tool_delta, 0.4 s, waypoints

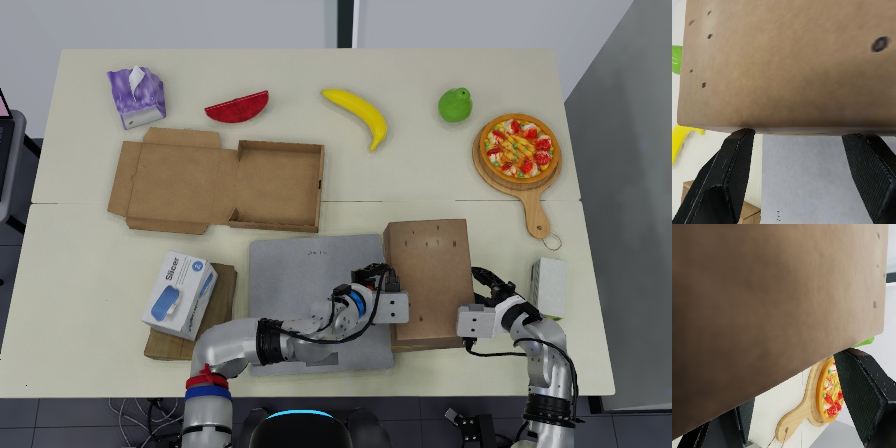R 242 948 253, -41 59 69, -1 -77 64, 45. L 90 950 253, 58 64 50, 6 58 -81, 55. Camera 1081, 0 93 36, 100 0 0

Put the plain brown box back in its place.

R463491478498502497499 L560514533502508504499
